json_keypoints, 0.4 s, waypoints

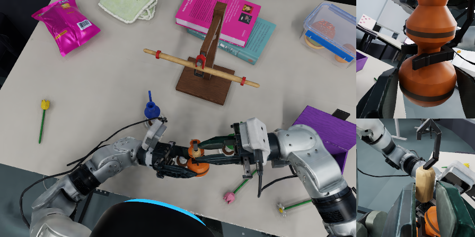R 208 -21 240, -32 94 -9, 95 31 -7, 14. L 201 -20 160, -2 -94 34, -86 19 47, 46. Camera 88 -9 693, 36 9 -93, 25 -97 0
{"right": {"points": [246.4, -134.2, 251.3, 192.0, -26.4, 241.5, 224.4, -15.6, 239.2]}, "left": {"points": [203.3, 93.2, 119.2, 172.9, -13.4, 175.7, 229.4, -25.7, 144.5]}}

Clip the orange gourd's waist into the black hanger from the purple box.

{"right": {"points": [246.0, -134.4, 251.2, 198.3, -24.3, 241.0, 217.3, -18.0, 239.6]}, "left": {"points": [203.1, 93.1, 118.7, 177.2, -14.3, 173.1, 224.7, -24.8, 147.2]}}
